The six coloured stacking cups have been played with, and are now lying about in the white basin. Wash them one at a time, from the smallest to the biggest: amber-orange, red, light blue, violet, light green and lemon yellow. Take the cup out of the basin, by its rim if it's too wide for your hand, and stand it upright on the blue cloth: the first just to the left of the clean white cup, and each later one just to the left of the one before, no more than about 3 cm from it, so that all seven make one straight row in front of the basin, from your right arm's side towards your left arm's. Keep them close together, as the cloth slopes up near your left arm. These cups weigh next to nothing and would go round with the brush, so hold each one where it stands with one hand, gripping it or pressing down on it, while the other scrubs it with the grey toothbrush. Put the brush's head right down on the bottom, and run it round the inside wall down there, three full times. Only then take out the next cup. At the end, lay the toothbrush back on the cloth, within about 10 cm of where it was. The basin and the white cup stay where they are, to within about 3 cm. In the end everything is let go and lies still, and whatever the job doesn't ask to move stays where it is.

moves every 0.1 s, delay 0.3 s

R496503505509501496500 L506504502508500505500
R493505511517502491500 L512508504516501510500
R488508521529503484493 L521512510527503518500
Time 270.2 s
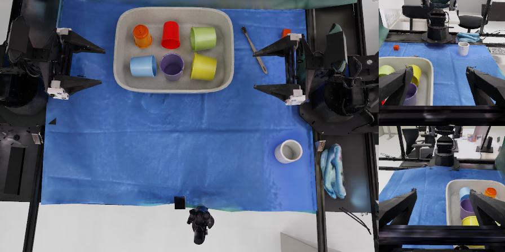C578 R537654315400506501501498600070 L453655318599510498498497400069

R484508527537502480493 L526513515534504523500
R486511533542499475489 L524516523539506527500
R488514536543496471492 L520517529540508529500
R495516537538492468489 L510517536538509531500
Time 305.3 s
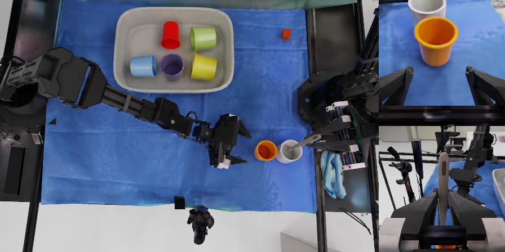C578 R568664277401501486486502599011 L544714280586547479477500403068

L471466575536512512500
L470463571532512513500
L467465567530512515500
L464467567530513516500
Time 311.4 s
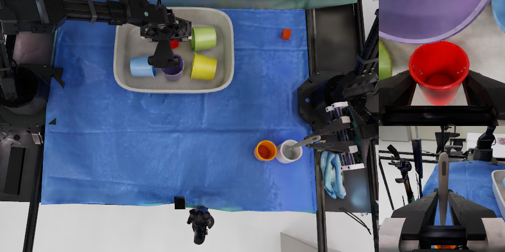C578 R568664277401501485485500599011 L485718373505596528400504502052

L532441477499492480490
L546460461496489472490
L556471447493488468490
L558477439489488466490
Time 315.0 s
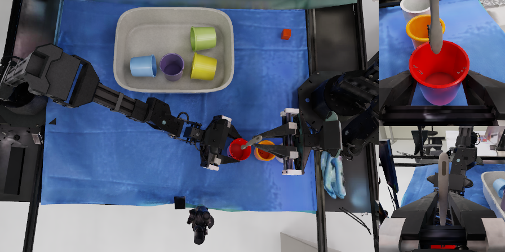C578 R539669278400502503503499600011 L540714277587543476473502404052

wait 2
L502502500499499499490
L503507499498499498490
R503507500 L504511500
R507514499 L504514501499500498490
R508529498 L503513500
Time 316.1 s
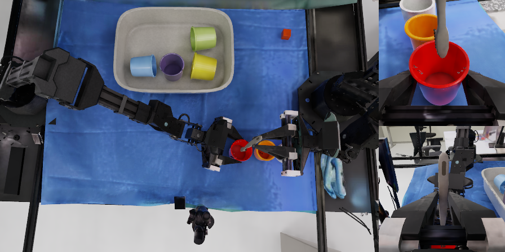C578 R540674278400501504505503600011 L542716277589539476474500404052

R504532503504499499491 L500505502
R504520503504499499491 L500505502
R504513504504499499491 L500505502
R504507503503499499491 L500504501
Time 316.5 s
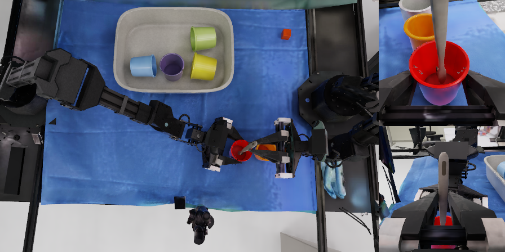C578 R540689277400500504504503600011 L542717276589538476474500404052

R504504503 L500502502
R504504503 L500502502
R504504504 L499502501
R504504503 L500502502
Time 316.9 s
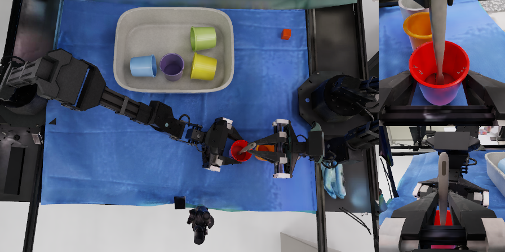C578 R540692277400500504504501600011 L542717276589538476474500404052

R504504503 L499502501
R503504503 L500502502
R502504503
R501503503
R501503502
R501503502
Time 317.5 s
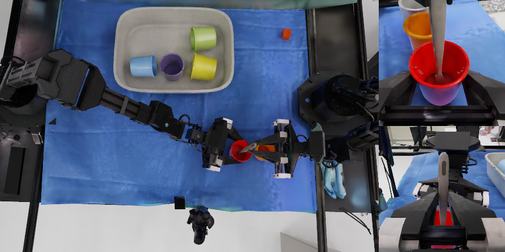C578 R541692277400500503503501600011 L542717276589538475474500404052

R501503503 L499502501
R501502502
R501502502
R500503502
R500502502
R500502502 L499502501
R500503502
R497497498499500499491
R494492494498500499491
R492493490494500500491
R490496488492501501491
R483495493496500503491
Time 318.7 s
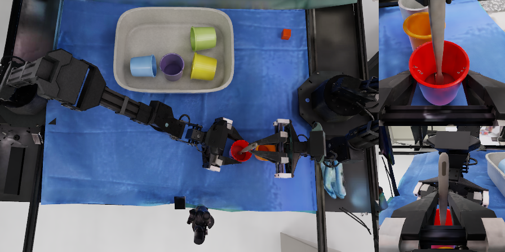C578 R541692277400501503503500600011 L542717276589538475474500404052

R475495501501500504491
R482495508506500503491
R492495514509501501491
R509495511508501500491 L500502501
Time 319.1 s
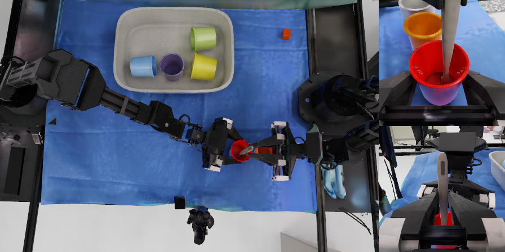C578 R538692275400501503503502600011 L542717276589538475474500404052

R521495512506501498491
R526496501500501498491
R526496493495500498491
R513497488491501500491
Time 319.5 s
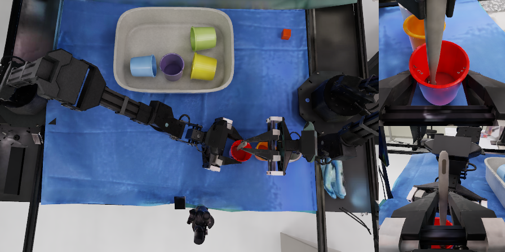C578 R537691279400501503503494600011 L542717276589538475474500404052

R501498485488501501491
R484498489490502503491
R473499488492500504491
R469497498498501504491
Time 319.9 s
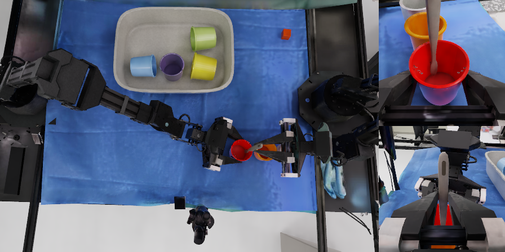C578 R544691277400503502502498600011 L542717277589538476474500404052

R470496505503500504491
R484495511507500502491
R496494513509501501491
R512493510507500500491
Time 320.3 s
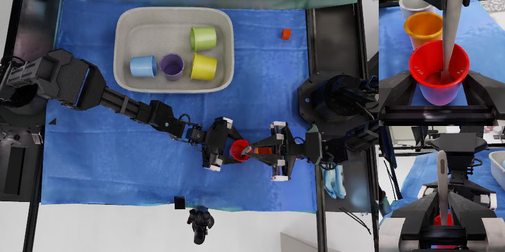C578 R537692276400501503503503600011 L542717277589538476473500404052

R523494508505500499491
R526495498499500498491
R525496490494500498491
R510498488491501500491
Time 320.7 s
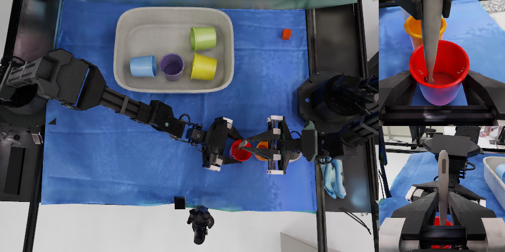C578 R537691280400501503503493600010 L542717277589538476474500404052

R498499485488501501491
R481498488490502503491
R471497490493501504491
R469496500499501504491
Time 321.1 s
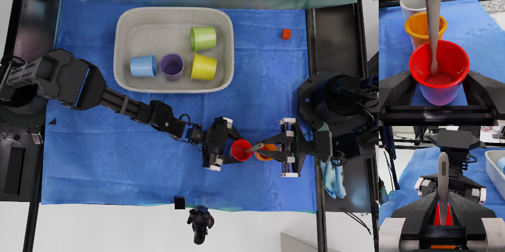C578 R544691277400504502502499600010 L542717277589538476474500403052

R472495506504500504491
R486494511508500503491
R499494514510501502491
R515494510507500500491
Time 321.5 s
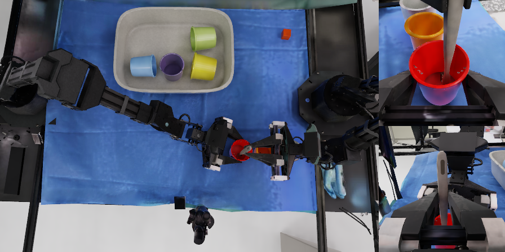C578 R537692276400501503503503600011 L542717277589538476474500404052

R525494507504501499491
R526496496498500498491
R523497490493500499491
R507497487490501500491
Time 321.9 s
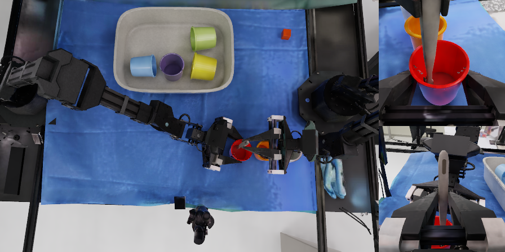C578 R538691280400501503503493600010 L542717277589538476474500404052

R495498485488501502491
R480497488490501503491
R470497492494501504491
R469496501500501504491
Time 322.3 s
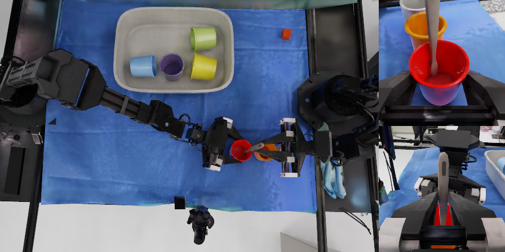C578 R544692277400504502502499600010 L542717277589538476474500404052

R473496509505501504491
R489494512508500503491
R502493514510501501491
R517494510507501499491
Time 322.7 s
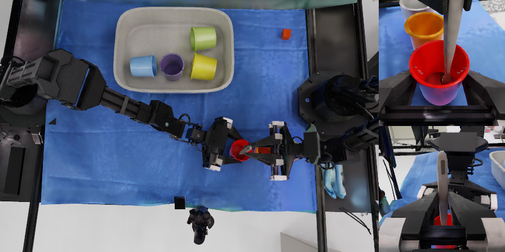C578 R537692276400501503503502600010 L542717277589538476474500404052

R526495505502500498491
R524495495496500499491
R517495489492500500491
R508496493494501500491
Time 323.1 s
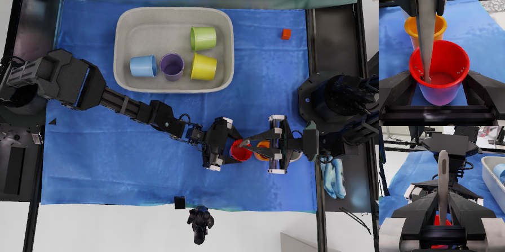C578 R538691280400502503503493600010 L542717277589538476474500404052

R502496496496501501491
R499496496497501501491
R499495496497501501491
R499495495
